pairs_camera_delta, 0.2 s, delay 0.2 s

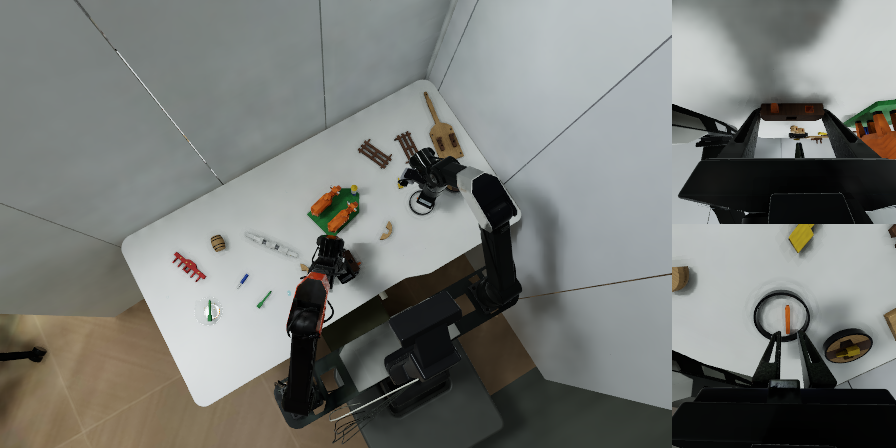R 288 -86 1468, 0 21 98, 47 -86 19, 20. L 45 119 1457, 44 -6 90, -50 -84 19, 75. Camera 1462, 0 -22 -98

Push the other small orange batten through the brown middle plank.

R: position x=+1 y=+6 z=+16 rotation rx=-0.3 ry=-0.1 rz=-0.3 grip=+1 | L: position x=+0 y=+0 z=+0 rotation rx=+0.0 ry=+0.0 rz=-0.1 grip=-41
